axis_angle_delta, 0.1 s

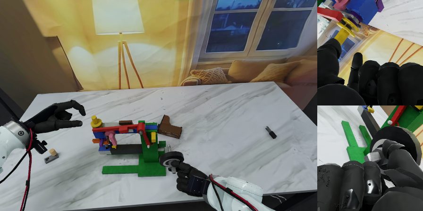R 350 -53 147, 81 58 11, -2 -15 99, 23, tips 16 -129 201, 26 -146 198, -1 -111 118, 8 -116 107, 22 -114 97. L 459 243 284, 3 -97 -23, 100 5 -8, 30, tips -15 137 198, -5 164 191, -10 125 107, -2 127 93, 8 125 80. Camera 77 -4 704, 72 -1 -70, -4 -100 -2

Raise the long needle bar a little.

right position: -0.6 2.3 0.6; rotation: 0.63 0.30 -0.71 2.7; gripper: 0.0; thumb: 0.0 0.0 0.0; index: 0.0 0.0 0.0
left position: 0.0 0.0 0.0; gripper: 3.2; thumb: 0.1 0.0 0.0; index: 0.0 0.0 0.0; little: 0.0 0.0 0.0
